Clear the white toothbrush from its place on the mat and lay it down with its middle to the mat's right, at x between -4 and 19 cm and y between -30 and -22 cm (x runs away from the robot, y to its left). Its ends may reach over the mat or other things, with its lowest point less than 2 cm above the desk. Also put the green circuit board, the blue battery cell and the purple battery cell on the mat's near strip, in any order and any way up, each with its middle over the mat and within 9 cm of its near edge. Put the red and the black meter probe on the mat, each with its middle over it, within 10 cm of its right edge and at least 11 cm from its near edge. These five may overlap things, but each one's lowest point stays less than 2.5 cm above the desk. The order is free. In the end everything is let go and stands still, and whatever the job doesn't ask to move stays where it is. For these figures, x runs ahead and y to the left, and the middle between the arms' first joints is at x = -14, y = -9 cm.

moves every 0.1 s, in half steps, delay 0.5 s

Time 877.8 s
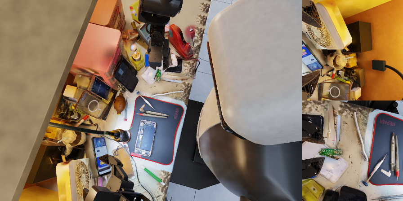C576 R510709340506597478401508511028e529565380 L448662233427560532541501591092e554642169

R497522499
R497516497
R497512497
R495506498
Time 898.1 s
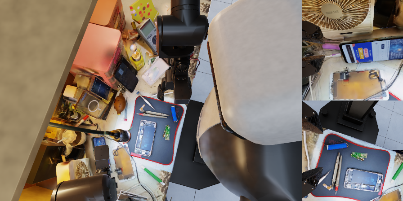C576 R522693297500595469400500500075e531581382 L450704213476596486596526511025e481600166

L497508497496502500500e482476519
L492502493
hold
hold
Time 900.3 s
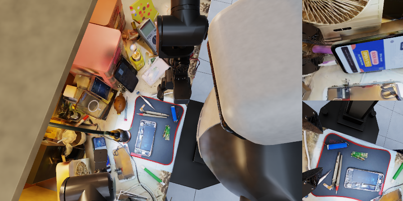C576 R522693297499595469400500500075e531582382 L443720208475595482596526505019e476599173

L512454503
L513454505
L509472505
L499490503
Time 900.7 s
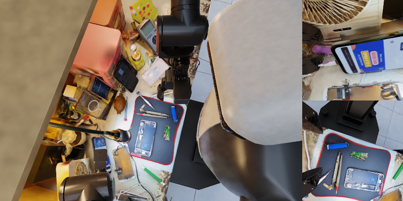C576 R522693297499595469400500500075e531582382 L444719207476595481597526505019e476598174

L498498501
hold
hold
hold
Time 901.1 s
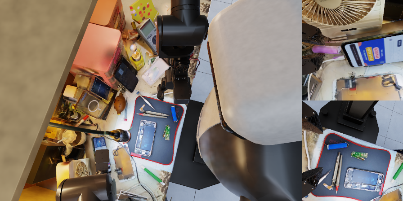C576 R522693297499595469400500500075e531582382 L447712207476595481597525505019e477595171

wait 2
L521496502
L543494502500502500490
L558494502501504497490
L563492502
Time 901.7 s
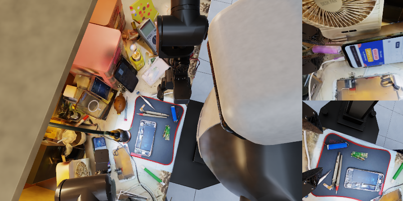C576 R522693297499595469400500500075e531582382 L446711208476595481597526505019e477595170

L564492501501502497490
L563492504500504496490e504498494
L563492504e501494497
L561492503499504498490
L564494506
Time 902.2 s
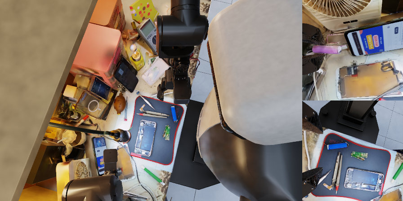C576 R522693297499595469400500500075e531582382 L455710208476595482597525503019e478596168

L565496508501504497490
L563498513500504496490
L565496517500504496490
L561498527500506496490
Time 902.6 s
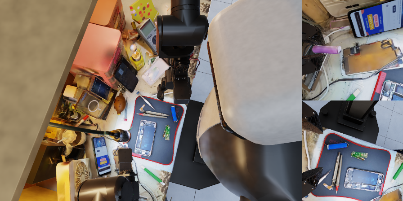C576 R522693297499595469400500500075e531582382 L468708209477596482597524502019e480596167

L562500529499506494490e483510534
L556504536500506491490e478510543
L551504538500506491490
L541504545498506492490
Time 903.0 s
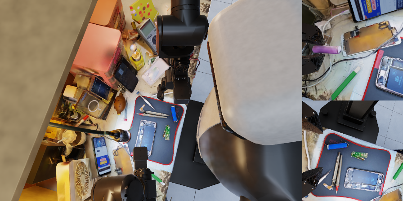C576 R522693297499595469400500500075e531582382 L481706211478596483598522500019e480599167

L540506548498506490490
L534508555500506491490
L532508556500506491490
L528508557500504491490
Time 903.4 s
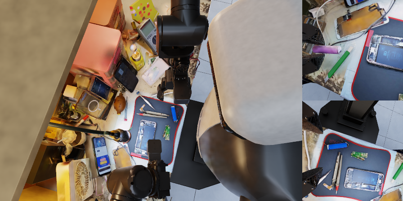C576 R522693297499595469400500500075e531582382 L493706217482597483598517496019e477601174

L529508559500504491490
L528514557500504491490
L529520555500506491490
L518536534498504492490
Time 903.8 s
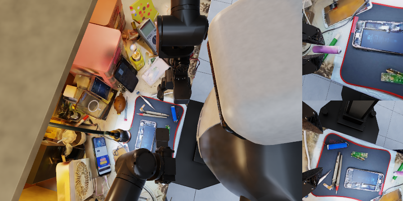C576 R522693297499595469400500500075e531582382 L501707227489598483599510492019e473605186

L508552514499504494490
L501544502
L504526500
L501512502500500500514
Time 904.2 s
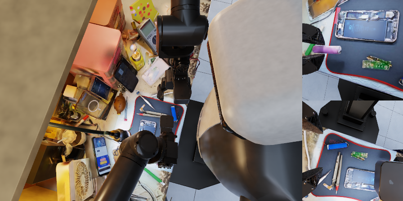C576 R522693297499595469400500500075e531582382 L507710238495598483599503489019e472608197

L501504502500500500512
L500500500500500500510
hold
hold
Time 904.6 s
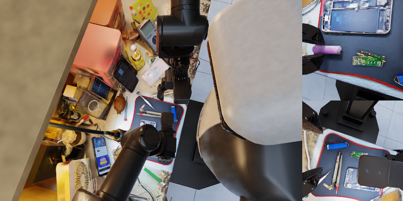C576 R522693297499595469400500500075e531582382 L509718241498599483599500487019e474613202

hold
hold
L499480498
L498462496
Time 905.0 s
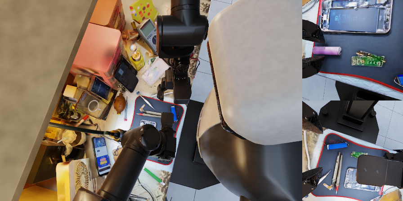C576 R522693297499595469400500500075e531582382 L509719241498599483599500487029e474614202

L492454486500500500540
L488454473500500500540
L484456465501500502532
L483458464501500502514
L484458461500500500505
L485456463
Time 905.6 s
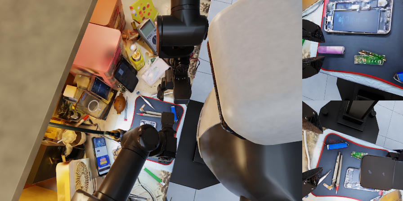C576 R522693297499595469400500500075e531582382 L509714240498598483599500487034e473611201

L485456463
L483456464
L485460467
L489464470
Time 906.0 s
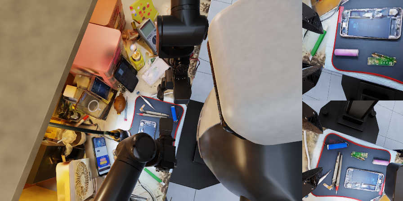C576 R522693297499595469400500500075e531582382 L507705233498598483599500487069e471605193

L494478483e499468483
L498492496e497478497
hold
hold
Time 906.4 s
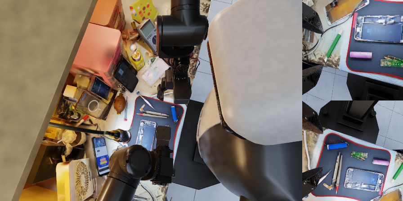C576 R522693297499595469400500500075e531582382 L504697225498598482599500487070e471598184

hold
hold
hold
hold
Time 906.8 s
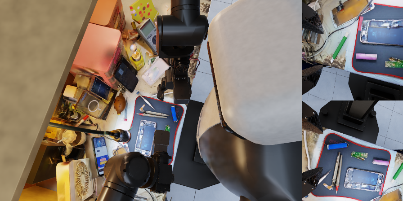C576 R522693297499595469400500500075e531582382 L502693222498598483599500487070e472593180

hold
hold
hold
hold
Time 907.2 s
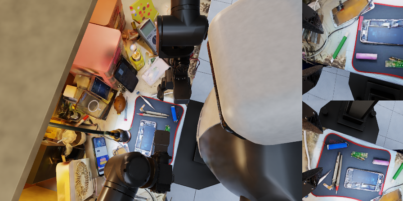C576 R522693297499595469400500500075e531582382 L502693222498598483599500487070e472593180

hold
hold
hold
hold
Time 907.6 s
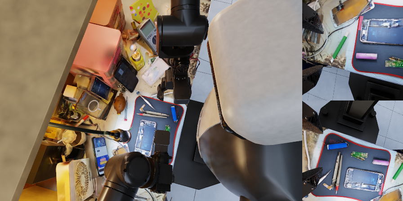C576 R522693297499595469400500500075e531582382 L503693222498598483599500487070e472593180

done
